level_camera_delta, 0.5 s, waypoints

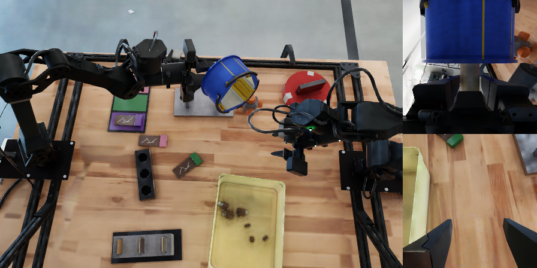R 192 742 263, -57 82 10, 16 -1 99, 49. L 26 687 456, 96 18 20, -13 96 -26, 30. Camera 863, -1 93 37, 100 1 0

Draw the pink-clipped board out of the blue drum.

R500500500500500500501 L448508574460493489470
